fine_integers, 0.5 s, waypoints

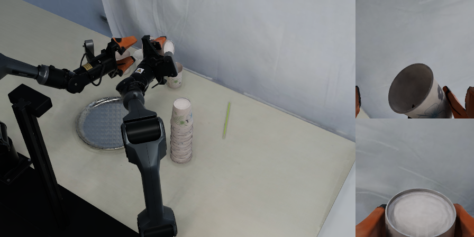R 451 -31 333, 99 12 -3, 1 -34 -94, 56. L 399 65 318, 94 -34 7, -15 -25 96, 96. Camera -496 -666 1215, 59 36 -72, 53 -85 0
45075,-3053,33261,-15234,9402,-13524,5618,39925,6546,31843,14550,7382,11970,9597

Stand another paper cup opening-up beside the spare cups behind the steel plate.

45650,-2024,33137,-13603,11122,-12080,4988,39253,5300,31791,12531,8125,10516,9558
